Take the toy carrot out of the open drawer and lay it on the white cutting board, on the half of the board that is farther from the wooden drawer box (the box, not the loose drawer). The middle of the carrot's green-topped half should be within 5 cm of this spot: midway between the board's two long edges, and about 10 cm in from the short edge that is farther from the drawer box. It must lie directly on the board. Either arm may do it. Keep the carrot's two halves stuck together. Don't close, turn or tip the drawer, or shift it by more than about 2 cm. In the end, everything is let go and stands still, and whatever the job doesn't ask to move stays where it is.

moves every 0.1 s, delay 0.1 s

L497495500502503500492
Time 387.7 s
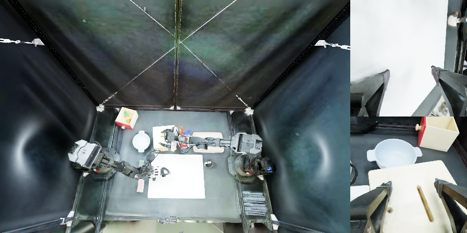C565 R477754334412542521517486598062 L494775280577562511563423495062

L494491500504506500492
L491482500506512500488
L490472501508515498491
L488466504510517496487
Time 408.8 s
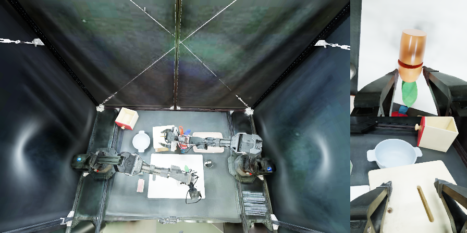C565 R477754334412542521517486598062 L524776274510599507406512468035

L512488494499500496490
L510487495499500496490
L507485495499500496490
L506485495499500496490
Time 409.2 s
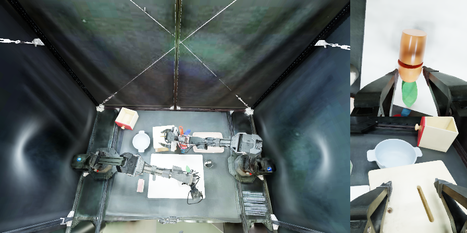C565 R477754334412542521517486598062 L526777273511599507406512468035

L506485495499500497490
L506485495499500496490
L505485495499500496490
L505485495499501496490
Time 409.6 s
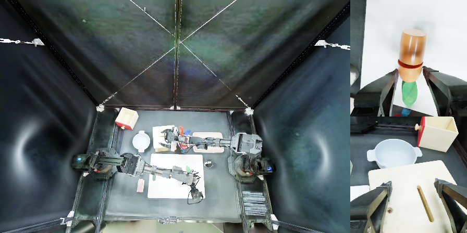C565 R477754334412542521517486598062 L526777273510599507406512468035

L505484496499500496490
L505484496499500496490
L505485496499500496490
L505485496499500496490
L505484496499500496490
L504485496499500497490
L504486496499500497490
L505485496499500496490
L506485495499500496490
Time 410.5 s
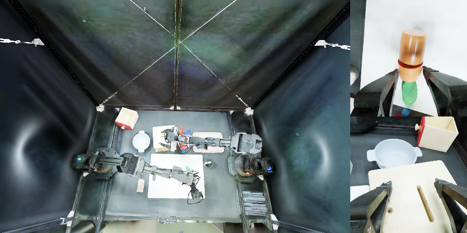C565 R477754334412542521517486598062 L526777273510599507406512468035

L505485495499500496490
L505485495499500496490
L505485495499500496490
L505485495499501496490
L505485495499501496490
L504486496499500497490
L504486496499500497490
L504485496499500497490
L504486496499500496490
L504486496499500496490
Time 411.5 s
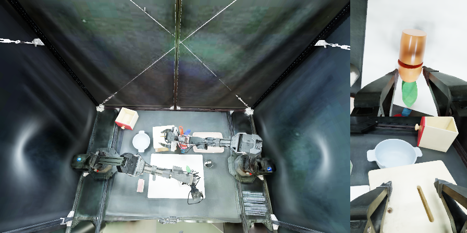C565 R477754334412542521517486598062 L526776273511599507406512468035

L504487496499500497490
L503486496
L503487496
L504486496499500497490
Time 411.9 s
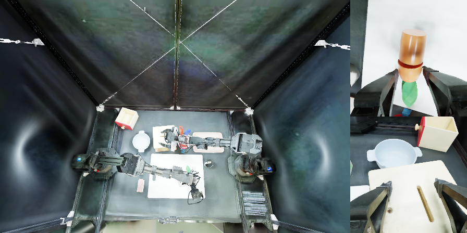C565 R477754334412542521517486598062 L526776273511599507406512468035

L504486496499501497490
L504487496499501497490
L504487496499500497490
L504490496499500497490
L504493496499500497490
L504494496499500497490
L503495496499500497490
L502497497
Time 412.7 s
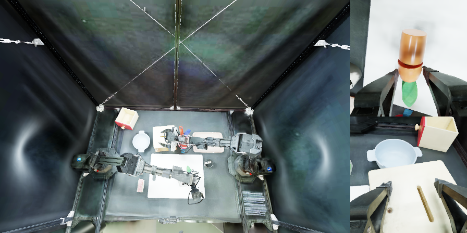C565 R477754334412542521517486598062 L527776273512599506406513468035

L502497497
L501496497
L501497497
L501497497
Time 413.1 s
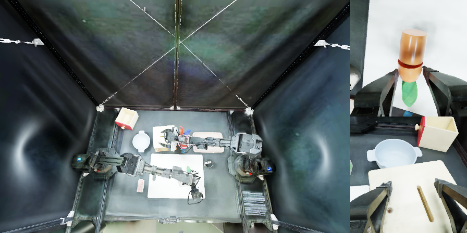C565 R477754334412542521517486598062 L527778273512599506406514468035

L501497497
L501498497
L501499497
L501499497
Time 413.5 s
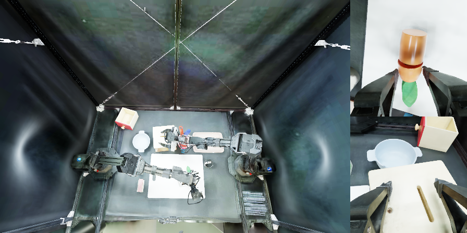C565 R477754334412542521517486598062 L527779273513599506406514469035

L501500497
L501500497
L501499497
L500500497
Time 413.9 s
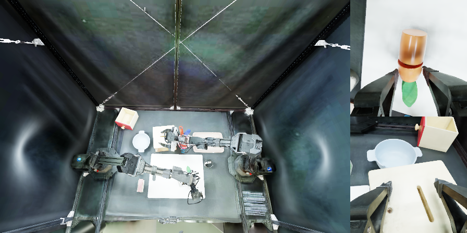C565 R477754334412542521517486598062 L527780273513599506406514469035

L500501497
L500500500500500500490
L500500500
hold
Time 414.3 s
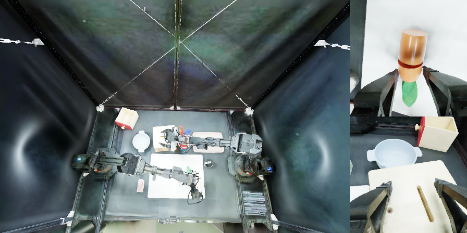C565 R477754334412542521517486598062 L528781273513599506406515469035

L500499500
L500498499
L501496500
L501496500
L501497500500500499516
L501497500500500499516
L501498500500500500513
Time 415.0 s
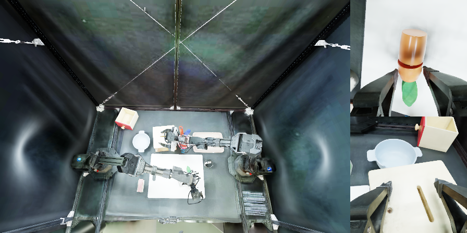C565 R477754334412542521517486598062 L527781273513599506406514469042

L501497499
L502495500
L503492499
L503492499
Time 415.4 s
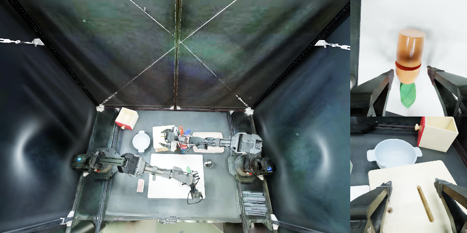C565 R477754334412542521517486598062 L527782273511599507406513469050

R500493500 L502481499499500498513
R500486500 L500470497499500498513
R500480500 L498456498499500497507
R499474501 L496445497499500496500
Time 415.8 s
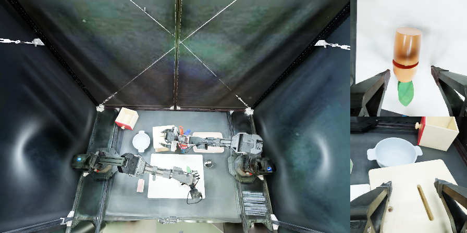C565 R478754333413544521516486598062 L525781273509599507406511468061

R497472501 L498446496499500495500
R496469501501500504500 L495451496499500495500
R494465501501500505500 L492456497499501495500
R494463502501500506500 L490460498499501496500
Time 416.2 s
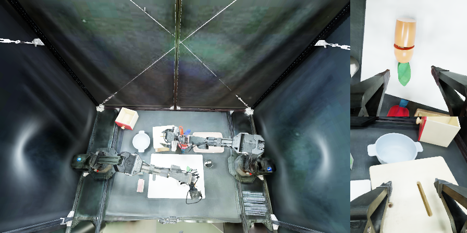C565 R479754333415548520515486598062 L523770274510599507406511468062

R494465501501500507500 L491468497499501497500
R494467501502500507500 L493473497499501497500
R494469501501500507500 L493475497499501497500
R494469502501500506500 L494476496499501497500
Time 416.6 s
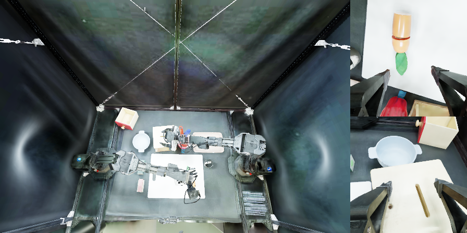C565 R479751333414548520515486598062 L520764275510599507406512468062

R494469502501500506500 L495476496499501497500
R494470501501500506500 L495476496499501497500
R494470501501501507500 L494477496499501497500
R494469501501501507500 L495478496499501497500
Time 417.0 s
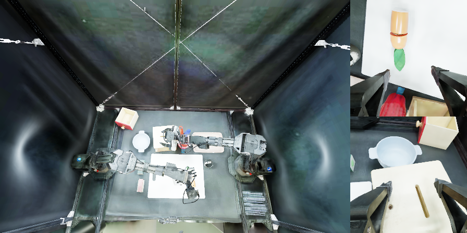C565 R479751333415548520515486598062 L518761275510599507406512468062

R495470501500501507500 L497481495499501497500
R494471500501500506500 L498483495499501497500
R494472500501500506500 L498485496
R494473500501500507500 L499485496499501497500
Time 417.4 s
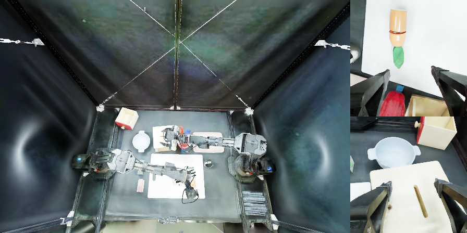C565 R479750334415548521516486598062 L517759275510599507406512468062

R494472500501500507500 L500485495499501497500
R494473500501500507500 L500485496500501497500
R494473500500500506500 L500485495499501497500
R495474500500500506500 L500485495499501497500
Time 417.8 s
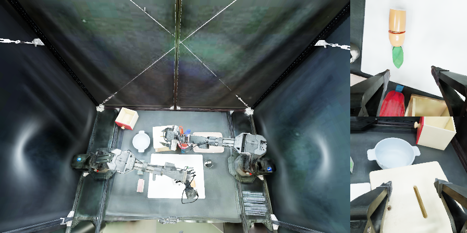C565 R479750334415548521516486598062 L517759275510599507406512468062

R494473500501500506500 L500485496499500497500
R494473500501500506500 L500485496499500497500
R494473500501500506500 L501485496499501497500
R494473500501499507500 L501485496499501497500
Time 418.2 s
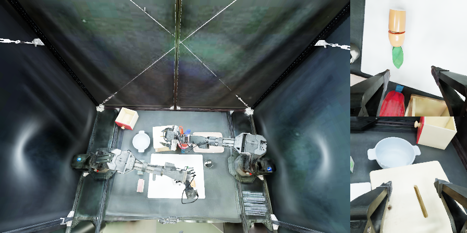C565 R479750334415548521516486598062 L517759275510599507406512468062

R494473501501500507500 L501485496499500497500
R494473501501500507500 L501485495500501497500
R495474500501500506500 L501485496499500496500
R495473500501500506500 L501485496499500496500
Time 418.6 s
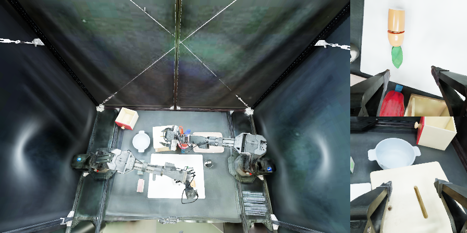C565 R479750333414548521516486598062 L517759275510599507406511468062

R495474500501500506500 L502484495499501496500
R495474500501500506500 L501484496499501497500
R495474500501500506500 L500485496499500497500
R495474500501500506500 L501485496499500497500
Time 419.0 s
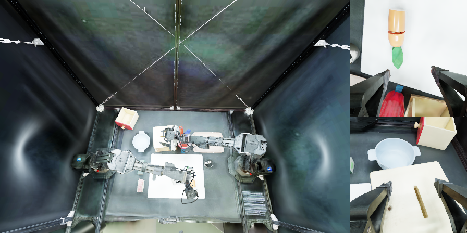C565 R479750334415548521516486598062 L517759275510599507406512468062

R495474500501500506500 L501484496499500496500
R495474500501500506500 L501485496499501497500
R495474500501500506500 L501484496499501497500
R495474500501500506500 L501484496499500497500
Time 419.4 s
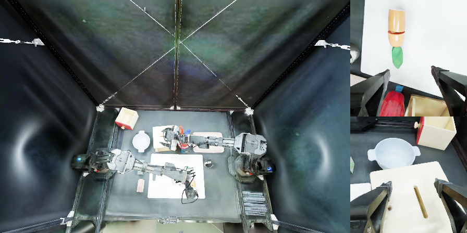C565 R479749334414547521516486598062 L517759275510599507406512468062

R495478500501499505500 L501484496499500496500
R496482500501499504500 L502484496499500496500
R496482500501500504500 L502485496499501496500
R496481500501500505500 L501485496499501497500
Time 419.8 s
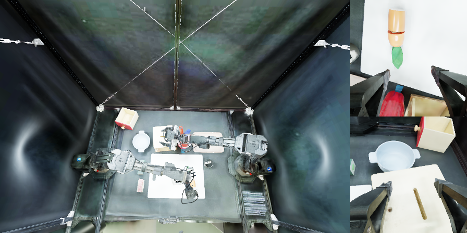C565 R478748333414547520516486598062 L517759275510599507406512468062

R496481501500500505500 L501485496499500497500
R496482500500500505500 L501485496499500497500
R496483501500500504500 L501484496499500496500
R496483500500500504500 L502484496499501496500
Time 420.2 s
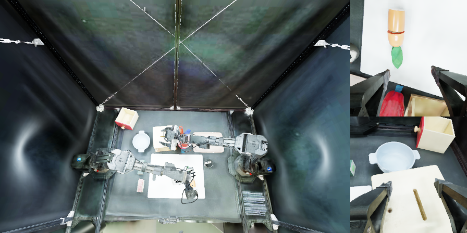C565 R478747333414546520516486598062 L517759275510599507406512468062

R497483501501500504500 L501485496499501497500
R496483501501500504500 L501485496499500497500
R496482501501500504500 L501485496499500497500
R497483501500500504500 L501485496499500497500
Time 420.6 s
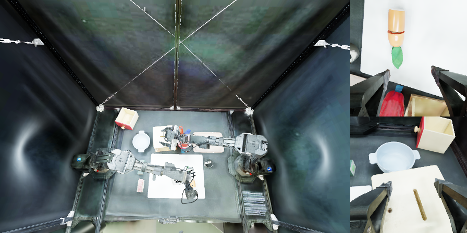C565 R478747333414546520515486598062 L517759275510599507406512468062

R497483501500500504500 L501484496499501496500
R497484501500501504500 L502485496499501496500
R496482501501501504500 L502485496499500496500
R496484500500500504500 L501485496499500497500
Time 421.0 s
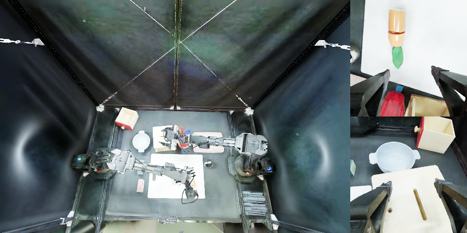C565 R478747333414546520516486598062 L517759275510599507406512468062

R496483500500500504500 L501485496499501497500
R496483500500500504500 L501485496499501497500
R496483501500500504500 L501485496499500497500
R496482501500500504500 L501485496499500497500
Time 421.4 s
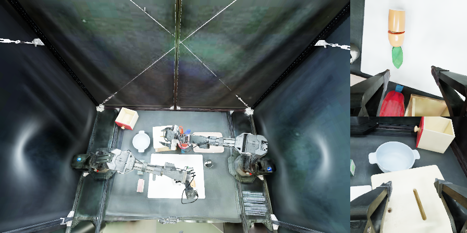C565 R478747333414546520516486598062 L517759275510599507406512468062

R496482501501500504500 L501485496499500497500
R497483501501500504500 L502485496499501496500
R497483501501501504500 L502485496499501496500
R497483501500501504500 L502484496499500496500
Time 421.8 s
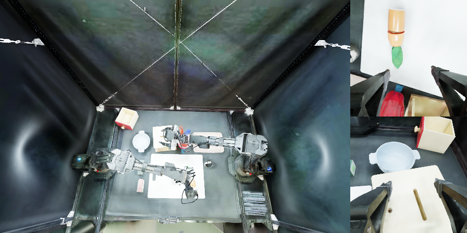C565 R478747333414546520515486598062 L517759275510599507406512468062

R496484500499500504500 L501484496499500497500
R496484500500500504500 L501485496499500497500
R496483500501500504500 L501485496499501497500
R496483501501500504500 L502485496499501496500
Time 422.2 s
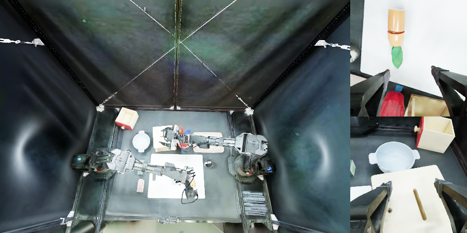C565 R478747333414546521516486598062 L517759275510599507406512468062

R496483500500500504500 L502485496499500496500
R496483500501500504500 L502484496499500496500
R496483500500500504500 L501485496499501497500
R496483500500500504500 L501485496499501497500
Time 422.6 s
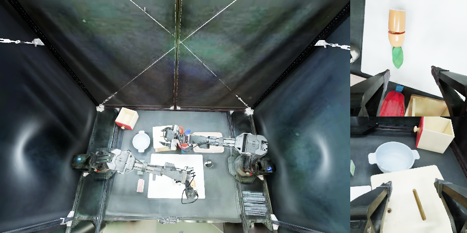C565 R478747334414546521516486598062 L517759275510599507406512468062

R496483500500500504500 L501485496499500497500
R496483501501500504500 L501485496499500497500
R496483501500500504500 L501485496499500497500
R496483501500500504500 L501485496500501497500
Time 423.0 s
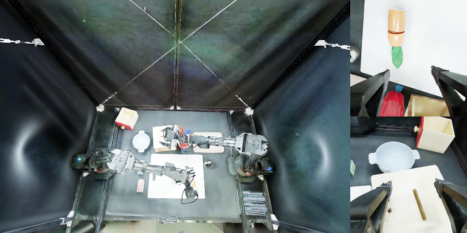C565 R478747333414546520516486598062 L517759275510599507406512468062

R496482501501500504500 L502485496499501496500
R497483500501500504500 L502485496499500496500
R497483500500500504500 L502484496499500496500
R496482501500501505500 L501485496499500497500
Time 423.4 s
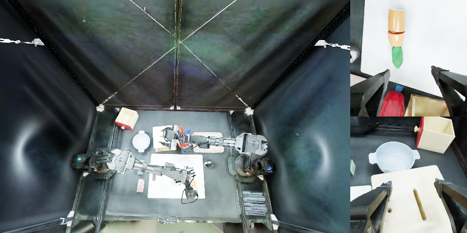C565 R478747333414546520515486598062 L517759275510599507406512468062

R497484501500500504500 L501485496499501497500
R497484500500500504500 L501485496499501497500
R497484501500500504500 L502485496499500496500
R497483500501500504500 L502485496499500496500
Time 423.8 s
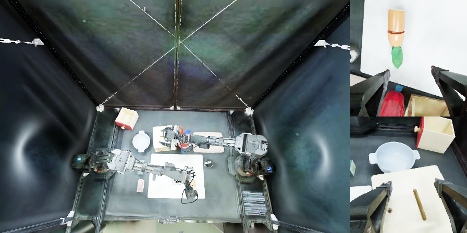C565 R478747333414546520515486598062 L517759275510599507406512468062

R497483500501500504500 L501485496499501497500
R497483500500500504500 L501484496499501497500
R497484501500500504500 L501485496500500497500
R497484501500500504500 L502485496499500496500
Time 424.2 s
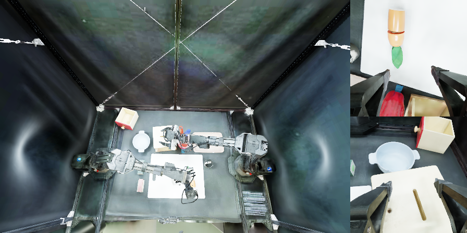C565 R478747333414546520515486598062 L517759275510599507406512468062

R497484500500500504500 L502485496499500496500
R496483501500501504500 L502485495499501496500
R497484501500501504500 L501484496499501497500
R497484501500500504500 L501484496499500497500
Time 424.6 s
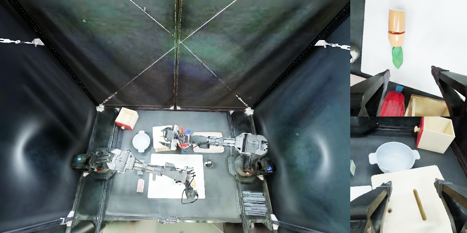C565 R478747334414546521516486598062 L517759275510599507406512468062

R497483500501500504500 L501485496499500497500
R497483501501500504500 L502485496499500496500
R497484501500500504500 L502485496499501496500
R497484500500500504500 L502485496499501496500
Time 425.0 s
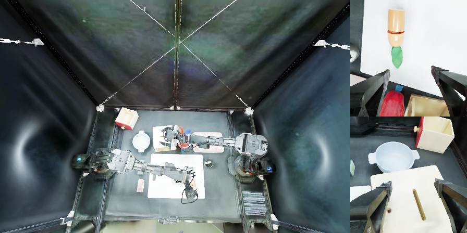C565 R478747334414546521516486598062 L517759275510599507406512468062

R496484500500500504500 L501484496499500497500
R496484500500500504500 L500485496499500497500
R497483501500500504500 L501485496499500497500
R497484501500500504500 L502485496499501496500
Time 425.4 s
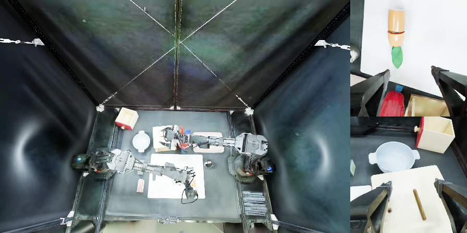C565 R478747333414546520515486598062 L517759275510599507406512468062

R497484500501500504500 L502485496499501496500
R496484500500500504500 L501485496499500497500
R496484500500501504500 L501484496499500497500
R497483500500500504500 L501485496499500497500
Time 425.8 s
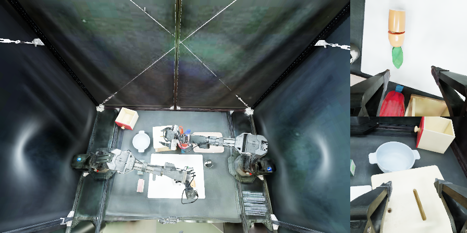C565 R478747333414546520515486598062 L517759275510599507406512468062

R497484501500500504500 L502485496499501496500
R497484501500500504500 L502485496499501496500
R497484500501500504500 L501485496499500497500
R497484500500501504500 L500485496499500497500
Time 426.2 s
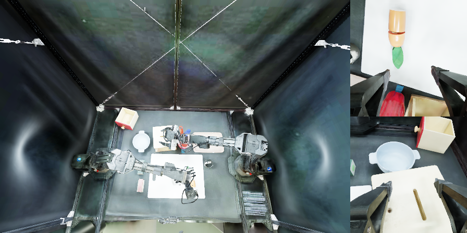C565 R478747333414546520515486598062 L517759275510599507406512468062

R496484500500500504500 L501485496499500497500
R497484500500500504500 L501485496499501497500
R497483500500500504500 L501485496499501497500
R497484501500500504500 L502485496499500496500
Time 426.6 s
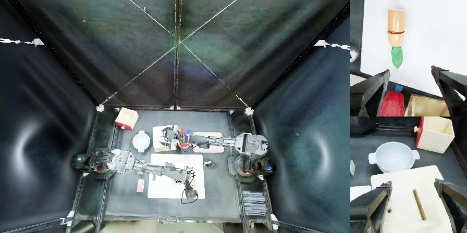C565 R478747334414546521516486598062 L517759275510599507406512468062

R497484501500500504500 L502485496499500496500
R496484500500500504500 L502484496499500496500
R497483500500500504500 L501485496499501497500
R497483500500500504500 L501485496499501497500
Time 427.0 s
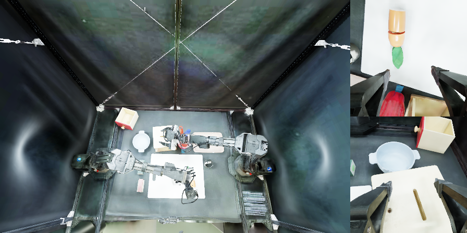C565 R478747333414546520515486598062 L517759275510599507406512468062

R497484501501500504500 L501485496500500497500
R497484501501501504500 L501485495499501497500
R497484500500501504500 L502485496499500496500
R497483500499501504500 L502485497499500496500
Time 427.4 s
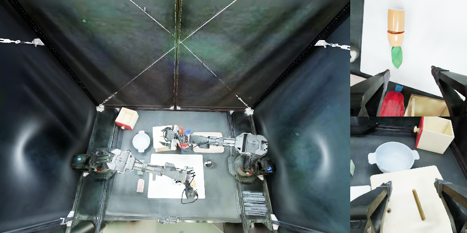C565 R478747334414546521516485598062 L517759275510599507406512468062

R497485499500500504500 L502485496499501496500
R496484499500500504500 L501485496499501497500
R496484499500500504500 L501484496499500497500
R496484499500500504500 L501485496500500497500
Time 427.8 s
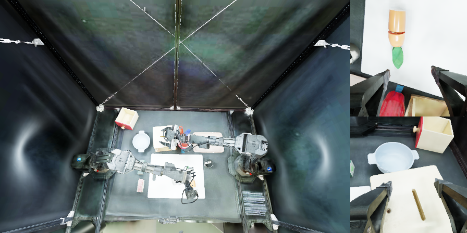C565 R478747334414546521516486598062 L517759275510599507406512468062

R496484499501499504500 L501485496499500497500
R496484499501499504500 L502485496499500496500
R497484500500500504500 L502485496499501496500
R497484500500500504500 L502485497499500496500
